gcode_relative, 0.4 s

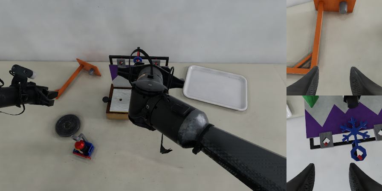R 443 -29 259, 85 -4 -53, 12 99 12, 43. L 466 340 104, 65 -29 -70, -41 -91 0, 41. Camera 91 -20 628, 58 2 -81, 4 -100 0

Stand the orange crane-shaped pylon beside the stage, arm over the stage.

T1 G91 G1 X-21.9 Y-39.0 Z6.8 A7.9 B-0.3 C-7.5 S43.5
T2 G91 G1 X37.3 Y15.1 Z-34.0 A-0.6 B-1.2 C-1.0 S42.0
